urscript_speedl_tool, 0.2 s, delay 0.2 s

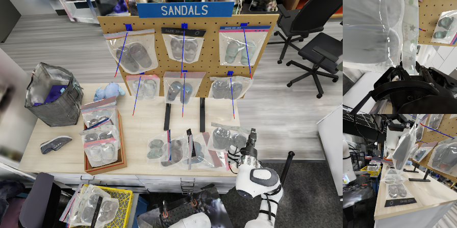R 367 1020 447, 32 20 93, 1 -98 20, 46. Camera 1447, -6 87 49, 100 6 0

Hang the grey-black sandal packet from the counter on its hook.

speedl(in_tool([0.011, 0.068, 0.013, 0.00, 0.00, 0.00]), a=5)
rq_move(236)
